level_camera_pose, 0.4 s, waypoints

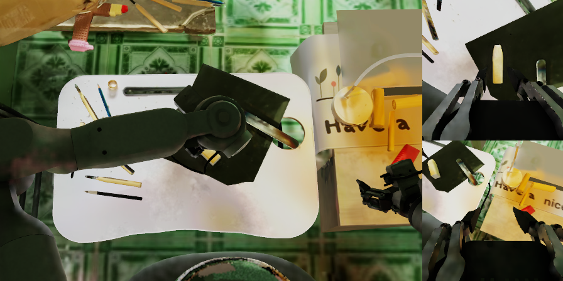R 340 1080 209, -23 82 53, 92 1 38, 69. L -24 1164 302, -12 98 13, 73 0 68, 41. Camera 1220, 0 97 25, 100 0 0
R585770302477582553592501538069 L494791325488598513573500568041

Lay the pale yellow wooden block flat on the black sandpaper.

R585770302477582553592501538070 L491773317488598513574500567070
